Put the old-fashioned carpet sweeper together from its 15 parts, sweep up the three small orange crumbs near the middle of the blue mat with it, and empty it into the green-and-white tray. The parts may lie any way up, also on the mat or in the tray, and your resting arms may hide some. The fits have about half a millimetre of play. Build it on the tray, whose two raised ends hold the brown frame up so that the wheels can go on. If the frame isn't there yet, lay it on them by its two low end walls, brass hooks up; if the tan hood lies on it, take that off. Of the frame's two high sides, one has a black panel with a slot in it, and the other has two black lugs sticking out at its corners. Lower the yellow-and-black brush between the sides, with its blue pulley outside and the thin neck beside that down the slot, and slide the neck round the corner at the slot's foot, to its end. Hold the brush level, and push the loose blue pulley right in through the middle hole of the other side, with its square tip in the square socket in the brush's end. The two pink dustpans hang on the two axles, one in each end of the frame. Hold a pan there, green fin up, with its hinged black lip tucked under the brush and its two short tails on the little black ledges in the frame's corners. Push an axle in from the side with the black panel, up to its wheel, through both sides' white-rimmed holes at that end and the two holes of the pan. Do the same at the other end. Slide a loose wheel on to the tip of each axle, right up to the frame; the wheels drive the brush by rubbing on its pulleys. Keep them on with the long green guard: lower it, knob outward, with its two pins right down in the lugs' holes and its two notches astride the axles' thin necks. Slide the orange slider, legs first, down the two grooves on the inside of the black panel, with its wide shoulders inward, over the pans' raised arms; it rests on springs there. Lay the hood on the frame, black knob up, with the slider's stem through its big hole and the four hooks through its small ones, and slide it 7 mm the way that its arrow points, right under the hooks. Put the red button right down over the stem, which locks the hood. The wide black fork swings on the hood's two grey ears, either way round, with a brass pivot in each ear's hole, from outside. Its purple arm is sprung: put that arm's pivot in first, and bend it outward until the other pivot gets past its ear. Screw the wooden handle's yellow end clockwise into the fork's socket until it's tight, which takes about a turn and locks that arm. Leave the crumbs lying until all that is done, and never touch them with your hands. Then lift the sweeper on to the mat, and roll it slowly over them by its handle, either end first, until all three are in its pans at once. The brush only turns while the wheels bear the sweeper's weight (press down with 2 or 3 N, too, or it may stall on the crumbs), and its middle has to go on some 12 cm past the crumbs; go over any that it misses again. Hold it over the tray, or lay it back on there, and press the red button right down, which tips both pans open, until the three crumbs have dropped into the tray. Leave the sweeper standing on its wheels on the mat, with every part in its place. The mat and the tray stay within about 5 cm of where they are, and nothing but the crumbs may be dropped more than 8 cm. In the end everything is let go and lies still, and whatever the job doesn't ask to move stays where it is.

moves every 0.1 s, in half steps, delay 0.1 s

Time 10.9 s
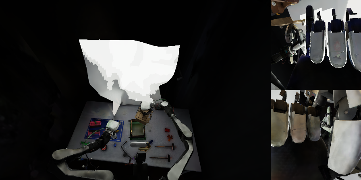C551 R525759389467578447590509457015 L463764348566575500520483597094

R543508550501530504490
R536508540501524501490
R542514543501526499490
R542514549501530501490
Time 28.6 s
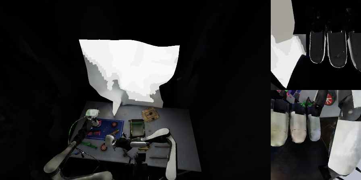C551 R457783329496599485597500477024 L419752369561576523484483597094

R496502490
R499502493
hold
hold
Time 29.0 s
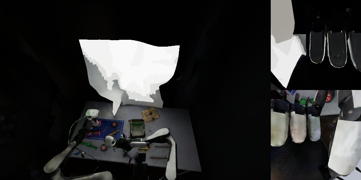C551 R456783327496599484598500478024 L419752369561576523484483597094

hold
R501516501499500499496
R501530501
R501536501
R501532504
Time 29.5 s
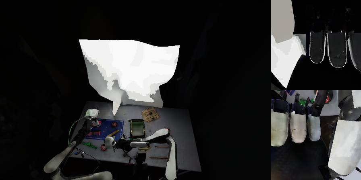C551 R456786327496598483598500478024 L419752369561576523484483597094

R501524504
R500518503
R500516500
R499516501
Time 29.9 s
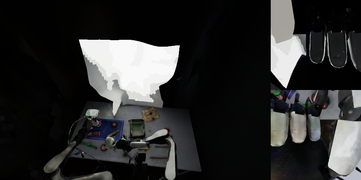C551 R457791327497599483598500478024 L419752369561576523484483597094

R500518500
R501518501
R501510501500500500478
R501504501500500500478
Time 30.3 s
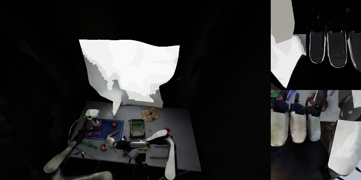C551 R457794327497598483598499478015 L419752369561576523484483597094

R499500501500500500487
hold
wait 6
R503470506503500500497
R504442510506500500497
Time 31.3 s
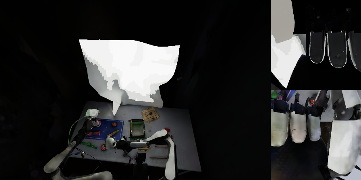C551 R457793327498598482597498478007 L419752369561576523484483597094

R501424513507500502497
R505432536517500501497
R512448554527498500497
R515464552526500498497
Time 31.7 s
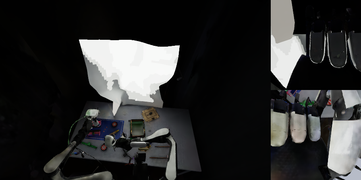C551 R457782331497600491598501479007 L419752369561576523484483597094

R517470555526500496497
R517468560530500497497
R513474547523500498497
R517472549524502497497
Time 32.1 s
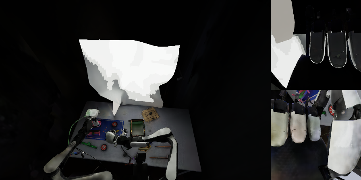C551 R460775344499599512598503480007 L419752369561576523484483597094

R519466556529500496497
R515470546524500497497
R518468546524502497497
R520462552530500494497
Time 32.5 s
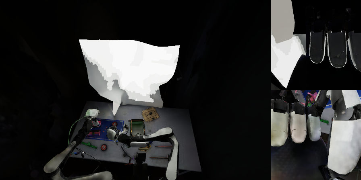C551 R462770352502596528598504481007 L419752369561576523484483597094

R516468542523500495497
R519464542523502495497
R522456551530502494497
R518464540524502497497
